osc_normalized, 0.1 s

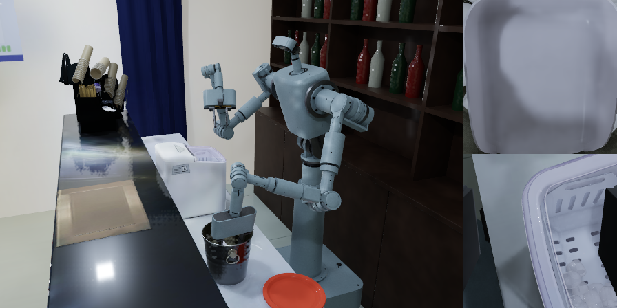R 375 -104 419, 17 61 -78, 97 -26 1, 48. L 542 481 118, 2 -24 -97, -100 -9 0, 71. Camera 972 1676 953, -32 -88 -34, -94 34 0

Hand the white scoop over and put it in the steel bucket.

[0.000, 0.000, 0.000, 0.000, 0.000, 0.000, -0.10, -0.005, 0.008, 0.023, 0.003, 0.013, -0.005, -0.76]
